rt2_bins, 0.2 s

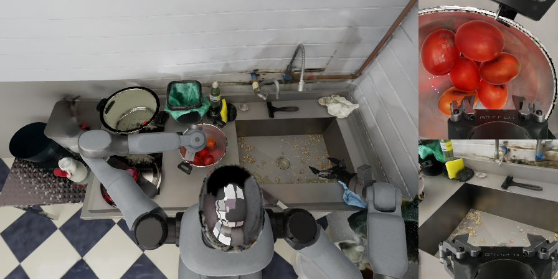R 299 -450 168, 73 34 -60, 40 -92 -4, 102. L 466 110 77, 42 2 -91, 22 97 13, 68. Camera -119 42 1150, 49 0 -87, -3 -100 -1

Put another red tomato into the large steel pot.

0 128 128 128 128 128 128 0 129 128 125 128 128 128 87
